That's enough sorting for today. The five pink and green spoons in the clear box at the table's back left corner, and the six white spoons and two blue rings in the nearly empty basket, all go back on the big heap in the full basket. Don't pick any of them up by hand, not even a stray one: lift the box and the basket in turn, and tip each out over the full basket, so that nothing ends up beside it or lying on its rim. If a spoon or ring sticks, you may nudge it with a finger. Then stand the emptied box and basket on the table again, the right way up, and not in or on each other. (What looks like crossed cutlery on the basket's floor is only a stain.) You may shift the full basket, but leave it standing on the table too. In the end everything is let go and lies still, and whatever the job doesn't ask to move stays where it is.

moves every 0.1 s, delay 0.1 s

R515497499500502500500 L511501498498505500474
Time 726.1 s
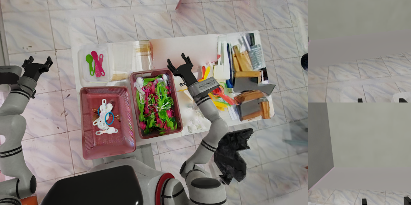C579 R551655311460528587591499542063e564645192 L407682311498557582600499503063e414644191

R530495498500503500500 L522502497496511500474
R525497498 L517501498497509500485e478492502
R523497497500502500500e519492492 L519502497497508500500e479492503
R529495496500503500500e522490491 L527503496495510501500
R539494497500505499500 L533503496494511501500
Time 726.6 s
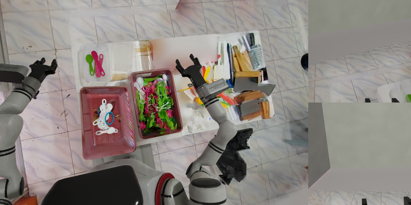C579 R562653310463528589592500538063e569643191 L417683310510562578599499488038e407641192

R535494497500504499500 L534502496495510501500
R533495497500503499500 L535503495494507502500e497495513
R533494497500503500500 L537503495494506502500e499494516
R523496498 L524500497497505502500
R522496497500502499500 L523502496496502501500
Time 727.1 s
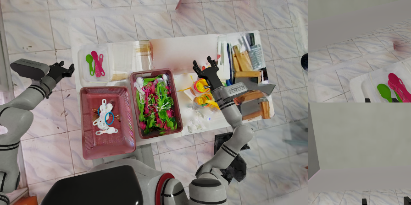C579 R580650309470528591595499532063e577639189 L434685307519569570597499474038e406639199

R527495497500503499500 L531504495494499502500
R534493497500504500500 L540502495494500502500
R522496498 L527501497496501501500e502493516
R523496498500502499500 L525502497496497501500e502492518
R528495497500503500500 L526503497495493503500
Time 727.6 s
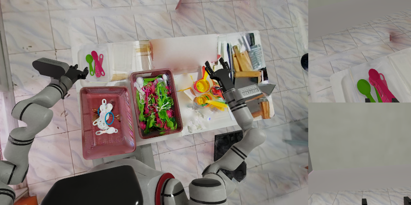C579 R593648307474528592596499527063e582636190 L448687305517576563597498477038e412638206

R534492498500504500500 L538502495495494502500
R521495499 L526501496496496502500
R521494499500502499500 L523501497496494501500e512490520
R528493498500503500500 L524503497496489501500e517486524
R533492498501503500500 L526501497497492502500
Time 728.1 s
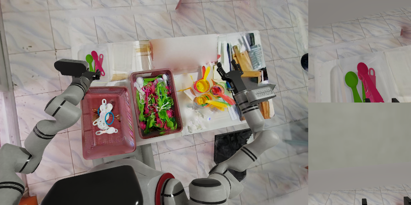C579 R607646306480529594598499521063e587632191 L461688302506581558600498492038e423635216

R519494499 L518500497498496502500
R514495500500501500500 L513500498498495501500
R515495500500502499500 L511501499498494500500e508486516
R516495499 L513500498498496500500e504484517
R513496500 L507499500499497501500
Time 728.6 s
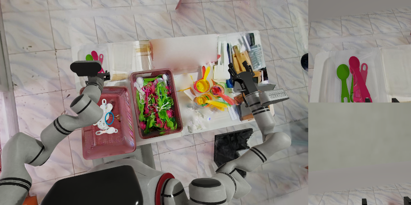C579 R618644304483529594598499518063e592628193 L470689301499584554600499504038e431630223

R510497500500501500500 L506499500499497501500
R507496500 L505500499499497500500e503489510
R508497500 L505500499499497500500e500487512
R508497500 L503499501
R506497501501501500500 L505499501500499500500
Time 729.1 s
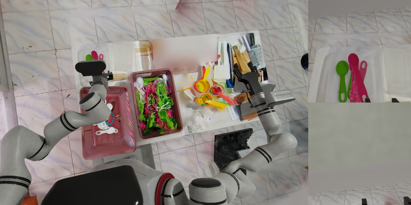C579 R623643304485529595599499516063e594626194 L472689300495585552600500510038e433625228

R505497501 L505500499499497500500
R503498501 L504500499e501490508
R501498500 L502499500e497491507
L498499502
hold
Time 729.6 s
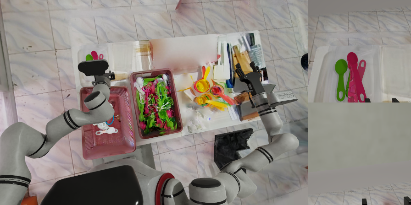C579 R625643304486528595599499515063e594625194 L474689300494586551599500512038e435622230

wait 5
L500512508
L499525517
L501524515
L503523515e511490506
L502527517e517487506
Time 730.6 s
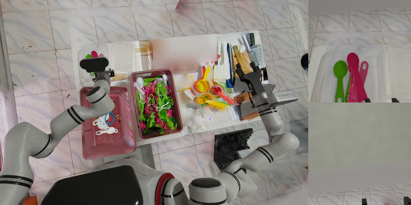C579 R625642304486528595599498515063e594625194 L473699306493586551599500513038e438622230

L500514513
L503509507
L503513508
L502512506
L505508504
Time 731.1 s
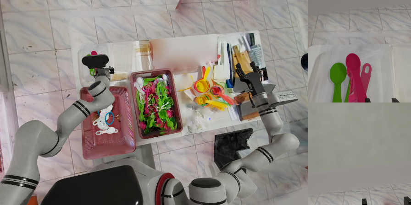C579 R625642304486528595599498515063e594625194 L472707312493586551599501513038e445618231

L504504502500500500462
L503500502501500500462
L503499501501500500477
hold
hold
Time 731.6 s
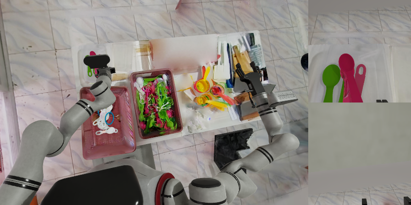C579 R625642304486528595599498515063e594625194 L473709313493585552599500513002e448616232

hold
hold
L501493499
L501487499
L497477501
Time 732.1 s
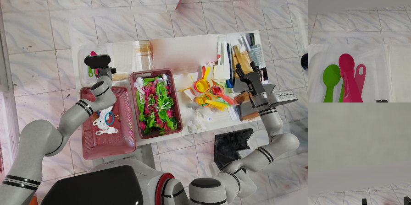C579 R625642304486528595599498515063e594625194 L474707312494585552599500513002e447615233

L495471501
L495466502
L495465501
L497479501
L498493502
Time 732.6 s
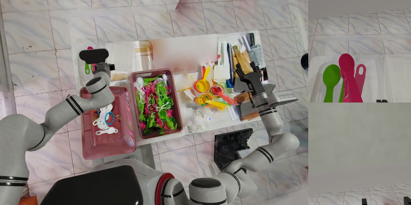C579 R625642304486528595599498515063e594625194 L473692312493585552599500513002e438610237

hold
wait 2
L514490496499503495498
L528481492498506491498
L537475489498507488498
L541473486498507486498
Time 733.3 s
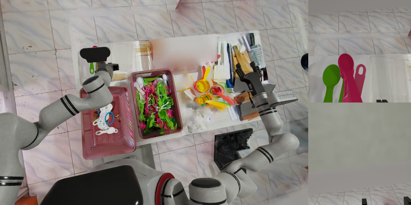C579 R625642304486528595599498515063e594625194 L481686310504586550599491507002e435608238

L537477486497506487498
L529483488497505489498
L528484488497504490498
L518490492498503493498
L519489492499503493498
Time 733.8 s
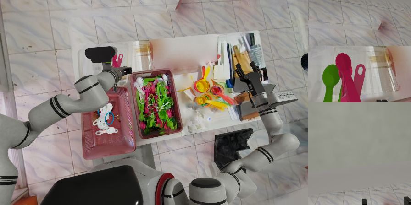C579 R625642304486528595599498515063e594625194 L499676303526586544596472498002e431607239

L525487488498503491498e496496502
L531484485497504489498e497495502
L519489492498503493498
L520489491498502493498
L525487487497502491498
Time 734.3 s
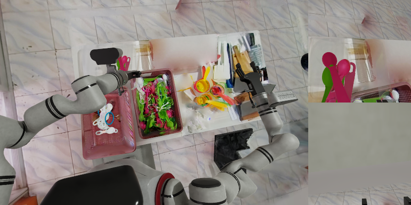C579 R625642304486528595599498515063e594625194 L510670297540583539591458495002e430606239

L532485483496503489498
L519491489497502493498
L519491488497502493498
L525487484496502492498
L531484481495503490498
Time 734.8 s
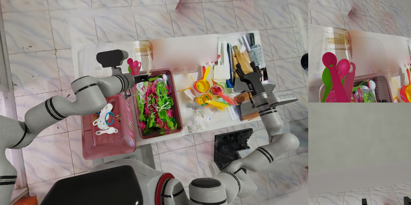C579 R625642304486528595599498515063e594625194 L521664291553578532584446495002e431607239

L521489488497502494498
L519490488497501494498
L524486484495502492498e503495502
L530482480494502491498e505494502
L518488489497501495498
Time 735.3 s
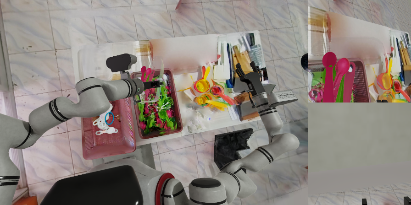C579 R625642304486528595599498515063e594625194 L533658282564573524576435497002e434607239

L518488488496501494498
L524484484494501492498
L529481480493502490498
L518488487495501494498
L519487487492500492498e503496501
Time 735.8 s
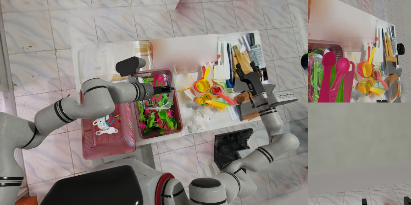C579 R625642304486528595599498515063e594625194 L544651275573566516567426502002e437607238

L526480481488500488498e505498500
L524479482487500486499
L519483485487500486499
L510490491486498486498
L505493493486497486498
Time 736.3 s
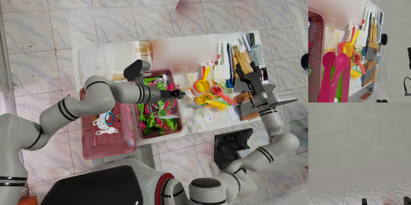C579 R625642304486528595599498515063e594625194 L554642267586552503550416519002e438610237

L498498495488496485498e485524488
L495500496489495484498e481527484
L489504498489493484498
L488505497490493483498
L485507496490493483498
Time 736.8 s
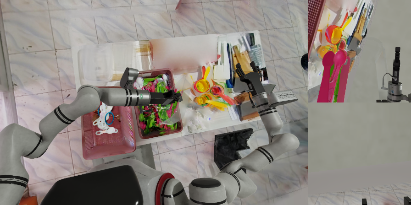C579 R625642304486528595599498515063e594625194 L552642264596527502524411538002e432624228

L483506497490492483498e490531466
L481507496491492483498e492526465
L480508498491492483498
L479508497491492483498
L479505495492492482498
